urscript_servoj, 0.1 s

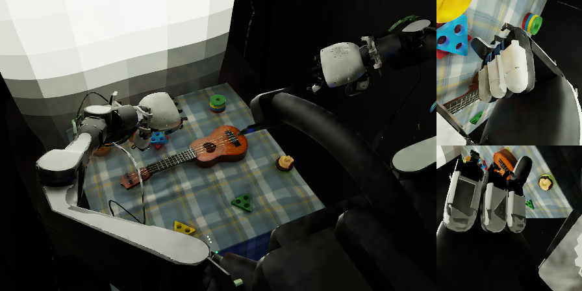R joints -27 -27 75 -90 62 -16, 414 -367 153, 1 0 -100, -45 -90 -1, 57, tips 40 116 72, 44 37 85, 26 79 3, 39 82 -12, 57 74 -22. L joints 24 -88 110 88 -47 13, 561 52 26, 5 -4 -100, 23 -97 5, 48, tips 22 -109 82, 23 -40 88, 19 -76 14, 35 -75 4, 52 -75 -7. Camera -245 248 857, 62 -29 -73, -42 -91 0
servoj([-0.4645, -0.4755, 1.3119, -1.5682, 1.0840, -0.2847]) # right
rq_move(97) # right
set_thumb([0.040, 0.116, 0.072]) # right
set_index([0.044, 0.037, 0.085]) # right
set_middle([0.026, 0.079, 0.003]) # right
set_ring([0.039, 0.082, -0.012]) # right
set_little([0.057, 0.074, -0.022]) # right
servoj([0.4137, -1.5423, 1.9250, 1.5385, -0.8229, 0.2194]) # left
rq_move(126) # left
set_thumb([0.022, -0.109, 0.082]) # left
set_index([0.023, -0.040, 0.088]) # left
set_middle([0.019, -0.076, 0.014]) # left
set_ring([0.035, -0.075, 0.004]) # left
set_little([0.052, -0.075, -0.007]) # left

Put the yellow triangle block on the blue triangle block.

rq_move(89) # right
set_index([0.044, 0.038, 0.085]) # right
servoj([0.3503, -1.3501, 1.5780, 1.6757, -0.6197, 0.0736]) # left
rq_move(93) # left
set_thumb([0.022, -0.111, 0.082]) # left
set_index([0.023, -0.038, 0.088]) # left
